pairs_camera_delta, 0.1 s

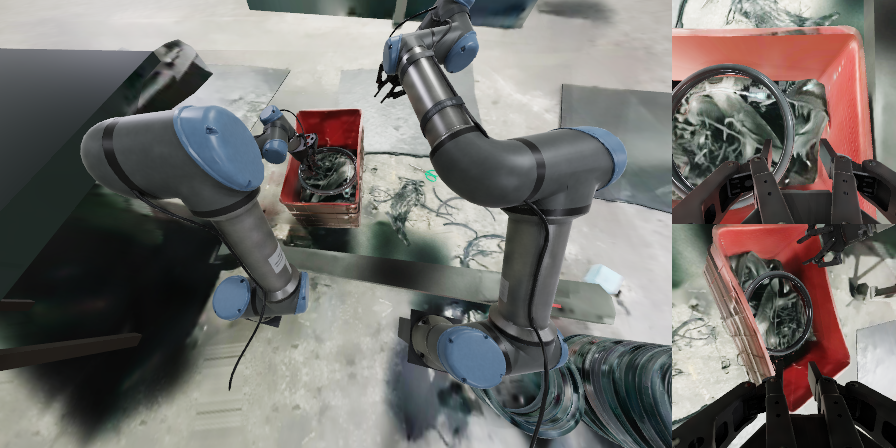R 169 -487 736, -45 26 85, -81 -52 -27, 28. L -93 -252 903, 43 37 82, -8 92 -38, 52. Camera 1125, -9 -39 -92

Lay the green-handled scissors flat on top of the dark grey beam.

R: position x=+55 y=-23 z=+88 rotation rx=-4.5 ry=+8.7 rz=+11.9 grip=+1 | L: position x=+0 y=+0 z=+0 grip=+1
